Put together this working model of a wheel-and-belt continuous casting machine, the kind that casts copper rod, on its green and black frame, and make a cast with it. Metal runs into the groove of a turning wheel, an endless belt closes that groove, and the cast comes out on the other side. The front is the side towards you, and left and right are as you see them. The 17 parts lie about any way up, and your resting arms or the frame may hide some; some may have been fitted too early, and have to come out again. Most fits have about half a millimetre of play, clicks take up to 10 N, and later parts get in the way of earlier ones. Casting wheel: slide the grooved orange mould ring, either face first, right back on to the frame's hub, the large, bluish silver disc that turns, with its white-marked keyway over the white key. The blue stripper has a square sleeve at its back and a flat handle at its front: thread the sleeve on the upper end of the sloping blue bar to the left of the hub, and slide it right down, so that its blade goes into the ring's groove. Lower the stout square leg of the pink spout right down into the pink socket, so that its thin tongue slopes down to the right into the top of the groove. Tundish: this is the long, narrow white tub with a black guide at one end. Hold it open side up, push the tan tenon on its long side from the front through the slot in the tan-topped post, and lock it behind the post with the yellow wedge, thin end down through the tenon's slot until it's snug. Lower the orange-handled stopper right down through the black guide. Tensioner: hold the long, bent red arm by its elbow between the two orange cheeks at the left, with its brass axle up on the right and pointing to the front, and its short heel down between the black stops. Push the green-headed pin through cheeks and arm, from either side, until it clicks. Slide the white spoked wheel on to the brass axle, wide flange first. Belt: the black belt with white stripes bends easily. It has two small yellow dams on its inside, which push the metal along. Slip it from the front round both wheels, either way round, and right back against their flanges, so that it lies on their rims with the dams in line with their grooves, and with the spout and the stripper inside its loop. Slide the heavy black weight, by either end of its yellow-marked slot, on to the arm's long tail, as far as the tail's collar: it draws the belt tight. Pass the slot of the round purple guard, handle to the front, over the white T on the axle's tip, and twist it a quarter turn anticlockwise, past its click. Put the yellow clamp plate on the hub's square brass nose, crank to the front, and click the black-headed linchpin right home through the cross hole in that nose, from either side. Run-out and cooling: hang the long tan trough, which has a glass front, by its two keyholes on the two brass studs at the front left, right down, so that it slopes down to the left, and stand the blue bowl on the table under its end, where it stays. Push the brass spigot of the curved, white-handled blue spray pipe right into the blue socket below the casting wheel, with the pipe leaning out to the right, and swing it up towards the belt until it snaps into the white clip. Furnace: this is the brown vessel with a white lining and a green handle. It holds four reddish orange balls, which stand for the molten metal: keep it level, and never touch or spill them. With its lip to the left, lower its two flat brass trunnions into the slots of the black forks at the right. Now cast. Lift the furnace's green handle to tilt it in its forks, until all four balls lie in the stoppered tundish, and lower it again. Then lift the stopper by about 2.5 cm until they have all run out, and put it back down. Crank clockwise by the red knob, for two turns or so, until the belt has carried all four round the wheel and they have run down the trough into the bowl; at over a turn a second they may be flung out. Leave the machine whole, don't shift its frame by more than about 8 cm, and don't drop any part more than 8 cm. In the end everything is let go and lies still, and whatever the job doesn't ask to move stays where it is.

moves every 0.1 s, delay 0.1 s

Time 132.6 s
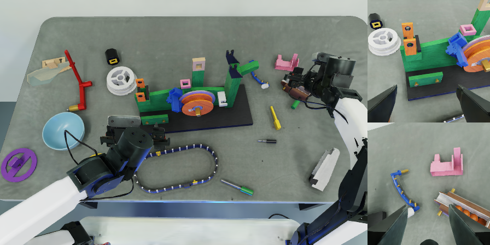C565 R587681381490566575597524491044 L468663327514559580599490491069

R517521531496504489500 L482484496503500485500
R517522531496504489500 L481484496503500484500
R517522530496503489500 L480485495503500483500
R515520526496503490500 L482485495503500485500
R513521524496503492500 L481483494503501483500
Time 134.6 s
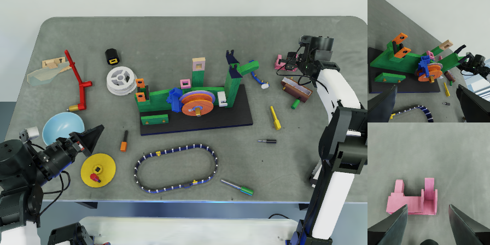C565 R598696404511570570599501484044 L445648317560529575561423481069

R501507499 L493494498502499497500
R501506500 L495496499
R500504500 L496497500502498501500
L496497501502497502500
L497497501502497502500
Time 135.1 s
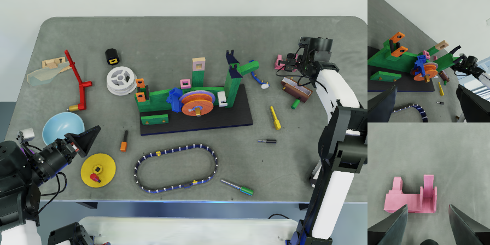C565 R598698404511571569599500483044 L444648317562527574557420481069

L496497501502497502500
L495497501502496502500
L495497501502496502500
L495497501502496502500
L495497502502496502500
L495497502502497502500
L496497501502498501500
L497497501502498501500
L498497500502498501500
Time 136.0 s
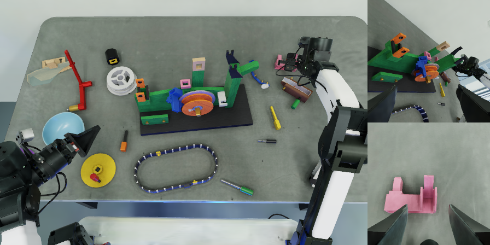C565 R598697404512571569599500483044 L443648317561527575558421482069

L498497501502498501500
L497498501502498501500
L497498501502498501500
L497498501
L497498501
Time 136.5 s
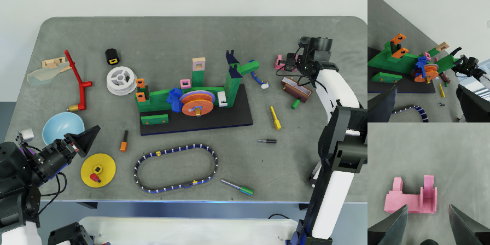C565 R598697404512571569599500483044 L443647317561526575558421481069

L498498501
L498498501
L497498501
L497498501
L497498501
L497498501
L498498501
R502505506 L498499501
R503510512501500501500 L498499501
R502510508 L498499501
R502508508 L497499501
R503505510 L498499501
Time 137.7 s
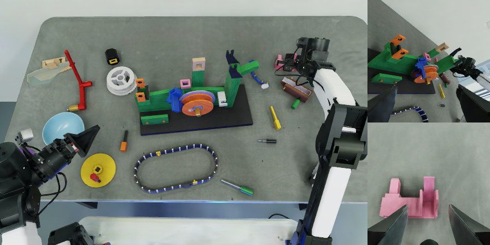C565 R598701407512571569599500483044 L443647317560526575558421481069

R503507510 L498499501
R503507507 L498499501
R503504506 L498499501
R503503506 L498499501
R502505506 L498499501
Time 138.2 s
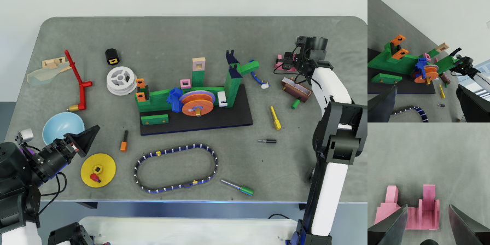C565 R599704411512571570599500483044 L443647317560526575558421481069

R502506505 L498499501
R502506504
R502503502500500501460
R501502500500500501460
R501501500500500501470
